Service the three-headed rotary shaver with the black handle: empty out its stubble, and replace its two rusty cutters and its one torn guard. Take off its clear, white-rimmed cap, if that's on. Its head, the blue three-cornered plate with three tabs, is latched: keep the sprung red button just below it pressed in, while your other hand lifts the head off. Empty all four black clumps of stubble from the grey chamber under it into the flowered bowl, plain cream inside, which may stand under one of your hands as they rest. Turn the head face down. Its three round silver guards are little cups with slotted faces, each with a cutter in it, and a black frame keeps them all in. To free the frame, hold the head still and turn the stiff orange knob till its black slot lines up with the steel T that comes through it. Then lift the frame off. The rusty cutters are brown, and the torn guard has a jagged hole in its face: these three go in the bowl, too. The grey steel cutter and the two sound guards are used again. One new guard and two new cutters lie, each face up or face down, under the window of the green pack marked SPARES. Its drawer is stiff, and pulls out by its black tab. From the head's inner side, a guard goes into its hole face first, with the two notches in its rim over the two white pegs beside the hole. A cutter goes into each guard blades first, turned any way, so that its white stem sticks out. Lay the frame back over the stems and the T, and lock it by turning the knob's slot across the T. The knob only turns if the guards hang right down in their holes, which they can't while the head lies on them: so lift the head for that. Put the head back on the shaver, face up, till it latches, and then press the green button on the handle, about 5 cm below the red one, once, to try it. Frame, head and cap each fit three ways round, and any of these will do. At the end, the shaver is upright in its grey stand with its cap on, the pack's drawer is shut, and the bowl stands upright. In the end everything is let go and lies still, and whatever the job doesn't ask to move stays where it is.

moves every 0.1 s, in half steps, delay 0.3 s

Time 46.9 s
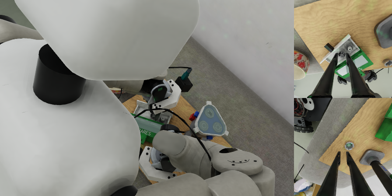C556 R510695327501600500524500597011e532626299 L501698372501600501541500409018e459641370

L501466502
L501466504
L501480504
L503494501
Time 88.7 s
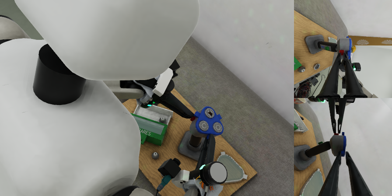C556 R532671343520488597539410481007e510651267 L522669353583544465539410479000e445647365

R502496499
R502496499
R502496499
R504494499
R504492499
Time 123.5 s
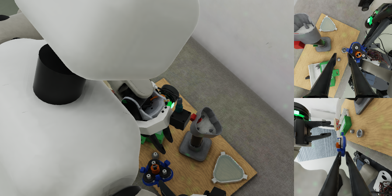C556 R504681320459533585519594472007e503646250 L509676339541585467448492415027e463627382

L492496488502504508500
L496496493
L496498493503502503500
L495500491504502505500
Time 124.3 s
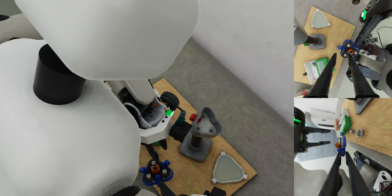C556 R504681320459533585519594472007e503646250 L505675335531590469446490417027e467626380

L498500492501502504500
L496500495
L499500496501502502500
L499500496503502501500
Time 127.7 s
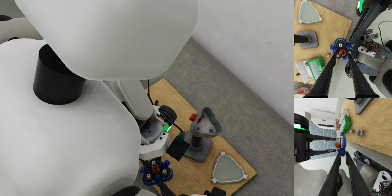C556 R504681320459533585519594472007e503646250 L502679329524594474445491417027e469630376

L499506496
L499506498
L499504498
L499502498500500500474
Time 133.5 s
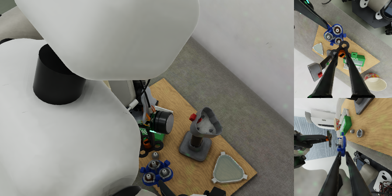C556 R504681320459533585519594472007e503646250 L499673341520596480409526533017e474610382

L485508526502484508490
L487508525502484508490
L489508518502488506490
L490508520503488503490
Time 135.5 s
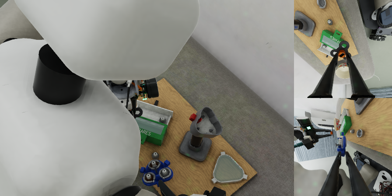C556 R504681320459533585519594472007e503646250 L487679364509600497402508484017e461610390

L478518517502486508490
L478518517502486508490
L487512511501492504490
L487514506501494504490
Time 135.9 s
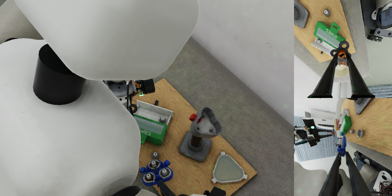C556 R504681320459533585519594472007e503646250 L484681368506600499403506475017e459611391

L484522509503492503490
L482526510504490505490
L482524510502492506490
L487518506501494504490
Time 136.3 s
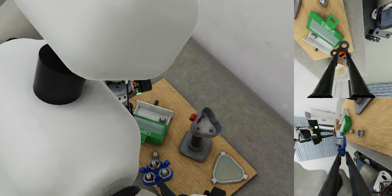C556 R504681320459533585519594472007e503646250 L481684370503600501405504468017e457612391

L490520503e491520497
L492526501501498502490e492524494
L492530501
L496524499499498503490
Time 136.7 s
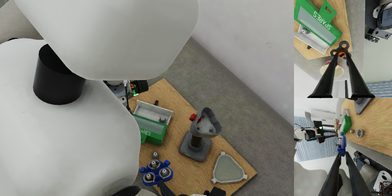C556 R504681320459533585519594472007e503646250 L479688372501600503407502463017e457615391

L496520499
L496520499
L497520497
L497516497
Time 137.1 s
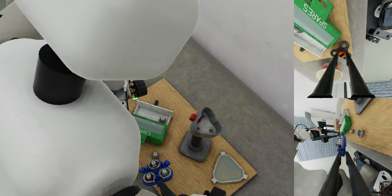C556 R504681320459533585519594472007e503646250 L478694373500600503408501462017e456619389

L497516497
L496516499
L496510499500500500514
L497504499500500500510
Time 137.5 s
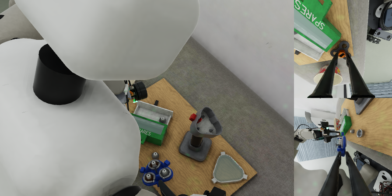C556 R504681320459533585519594472007e503646250 L478697373500600503408501462017e457621388

L497502497500500500507
L497502497
L497502499
hold
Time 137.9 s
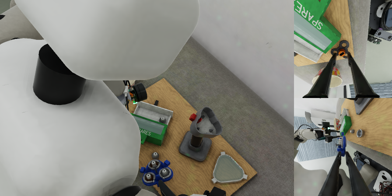C556 R504681320459533585519594472007e503646250 L478698373500600503408501461027e457622388

L497488499
L497476497
L498470501
L500468500
L500482500
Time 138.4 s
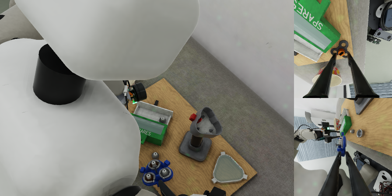C556 R504681320459533585519594472007e503646250 L478696373500600503408501461027e457621388

L500494500
hold
hold
L505482496498502501500e499488504
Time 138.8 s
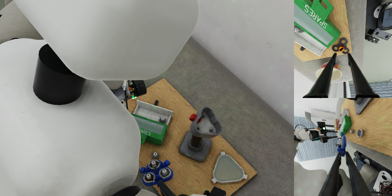C556 R504681320459533585519594472007e503646250 L478692373500600503408501461027e456618390

L513444489494504500500e495466512
L515436489493504498500e492460513
L509466495e495478506
L502492499
hold
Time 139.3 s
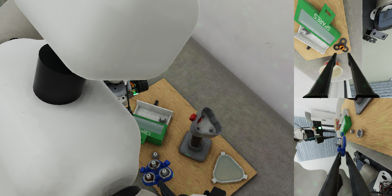C556 R504681320459533585519594472007e503646250 L479685371499600500407500463027e455615391

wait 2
L526490481491506497500e515498495
L581464439468522491500e550488484
L617434400450534487500e573478473
L591434410459528490500e559480473
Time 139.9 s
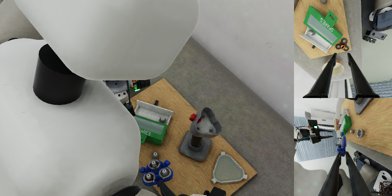C556 R504681320459533585519594472007e503646250 L481682369500600496406499465027e457611391

L540468460484512495500e527490487
L508494493
hold
hold
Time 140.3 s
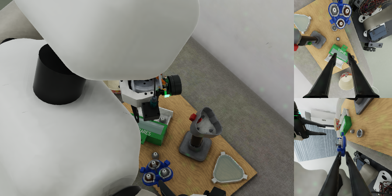C556 R504681320459533585519594472007e503646250 L498672354503595470402498482027e466609388

hold
R501500516499502503494e499506511
R504500553501506508494e498522540
R504492597503510516494e498536574
R497478623504508520494e501536594
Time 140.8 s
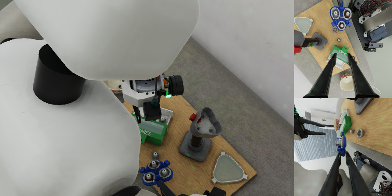C556 R504681321460534585519594472007e503647251 L499671354504595470402498482027e467609387

R489468619506502519494e502524594
R488472581504498513494e502512566
R492486534504498505494e500504527
R496496508
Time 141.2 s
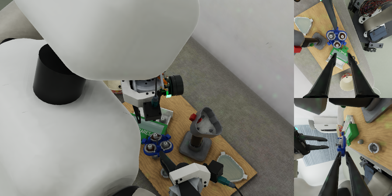C556 R504679340461529587506596471007e503653264 L499671354504595470402498482027e467609387

hold
hold
hold
L500500500500500500489
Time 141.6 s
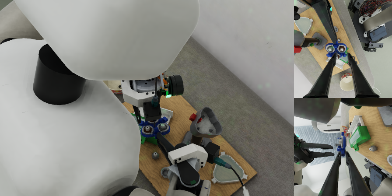C556 R503676347459526588503596473007e503654271 L499671354504595470402498482027e467609387

L500500500500500500489
L500500500500500500494
hold
hold
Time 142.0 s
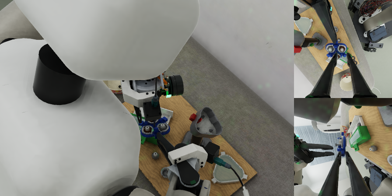C556 R503676347459526588503596473007e503654271 L499671354504595470402498482019e467609387

hold
L501508496
L500518494
L498522492502498499500
L498514494
L498512494
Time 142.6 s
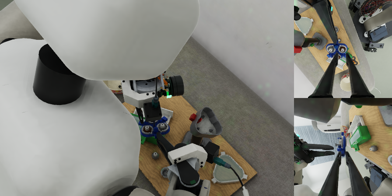C556 R503676347459526588503596473007e503654271 L499672353504595470402499482016e467609387

L498514494
L498516494
L499512496e510500493
L499508496498500501485e509496495
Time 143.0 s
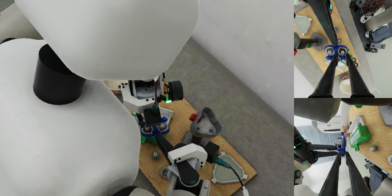C556 R503676347459526588503596473007e503654271 L499675353505596471402500481016e468611386

L502502499500502500485
L500500500500500500492
L500500500500500500493
L500500500500500500493
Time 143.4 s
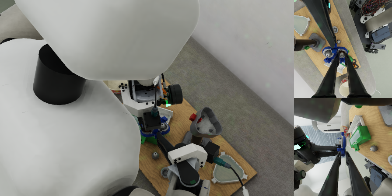C556 R503676347459526588503596473007e503654271 L499677352505595471402499481009e469611385

L499488503
L497476505
L498472507
L501472508
L501484504
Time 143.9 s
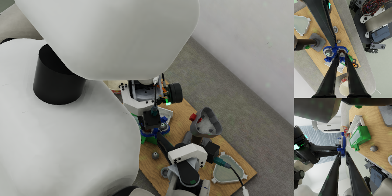C556 R503676347459526588503596473007e503654271 L499676352505595471402499481009e469610386

L501494502
hold
hold
hold
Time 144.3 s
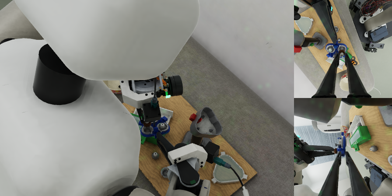C556 R503676347459526588503596473007e503654271 L498672354505595471402500481009e467607387

hold
L508478498504498499493e504486499
L517442495510496497493e504462499
L517434495509496495493e504456499
L510464497e500476500
L503492501
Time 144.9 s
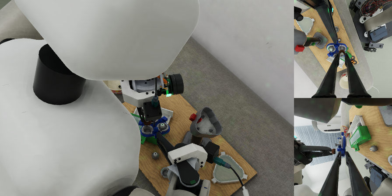C556 R503676347459526588503596473007e503654271 L499668353505596473402500480009e468605387

hold
hold
hold
L500506506502498499493e498502501
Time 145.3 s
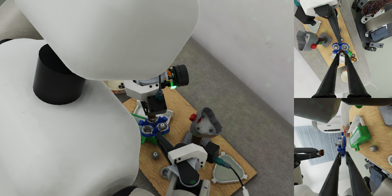C556 R503676347459526588503596473007e503654271 L501661353508597476402502479009e468601387

L503518530507494496493e491508505
L503534562515490493493e481514512
L495548592521486493493e469520516
L481556611527484493493e462524518
L460560626533484498493e455524518
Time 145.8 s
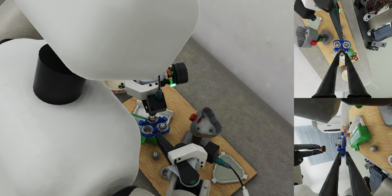C556 R503676347459526588503596473007e503654271 L502665360512598482403507476009e465602389

L442560629534488502493e453524517
L426556624535492506493e452522513
L417548610533494511493e455520510
L418536591527498512493e461514508
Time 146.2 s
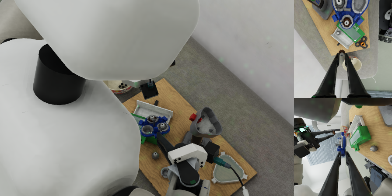C556 R503676347459526588503596473007e503654271 L495676385516599506406517470009e457607392

L431524568521500512493e470510505
L456514539511500509493e482506502
L481506514e492502501
L494502502
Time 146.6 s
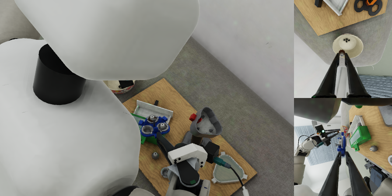C556 R503676347459526588503596473007e503654271 L481683403509596525405517472009e450609394

hold
hold
hold
L500514500
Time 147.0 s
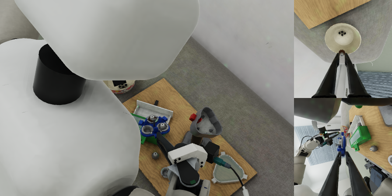C556 R503676347459526588503596473007e503654271 L477684406507596529405515473009e448610394

L500526500
L499530498
L499520498
L502520499
L502524499
L499524498e498524492
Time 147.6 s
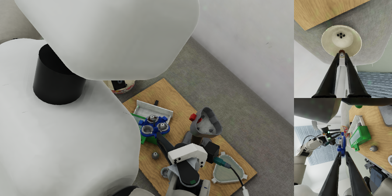C556 R503676347459526588503596473007e503654271 L476689406506596529405515473009e450614393

L499520498e496522493
L497512499500498500514
L502504499499500498509
L503500501499500498506
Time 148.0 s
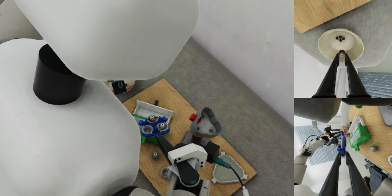C556 R503676347459526588503596473007e503654271 L476694406506596529405515473009e450617392

hold
hold
hold
L500480500
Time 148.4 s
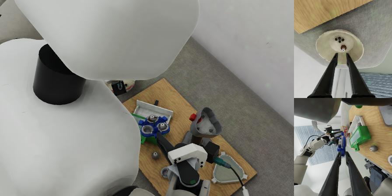C556 R503676347459526588503596473007e503654271 L477694406507596529405515473018e450618392

L500462500
L503452503
L503452503
L503472503
L503490501
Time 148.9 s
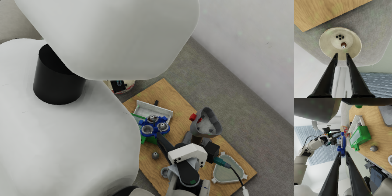C556 R503676347459526588503596473007e503654271 L476689406507596528405515473018e448615393

hold
hold
hold
L512498498500498500500e508502498
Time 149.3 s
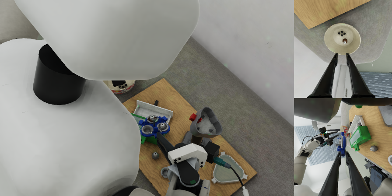C556 R503676347459526588503596473007e503654271 L477685406507596528405515473018e446612394

L538498488495492497500e522510495
L573498471485484492500e539518490
L595498449474476489500e553524481
L605496427465474488500e559528475
L604492410458476488500e555528470
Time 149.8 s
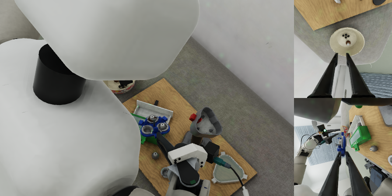C556 R503676347459526588503596473007e503654271 L482684405507596526407516467018e449613393

L592486406455478491500e549528468
L568486418460484494500e537522471
L541490445473490496500e522512483
L514498479489496499500e508506493
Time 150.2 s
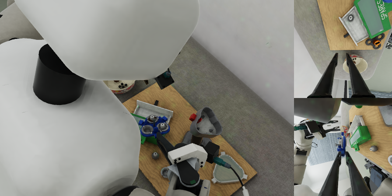C556 R503676347459526588503596473007e503654271 L503682389513599500416511447018e460618388

L501502496
hold
hold
hold
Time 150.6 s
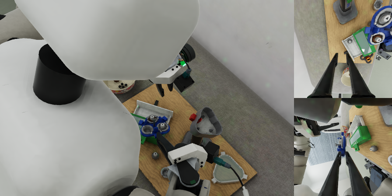C556 R503676347459526588503596473007e503654271 L511681380516598486420504440018e465621385

L495528483496498499500e499518492
L485572452487492498500e500546473
L478582444484492501500e499552469
L483544467492496502500e498528482
L495510491
hold
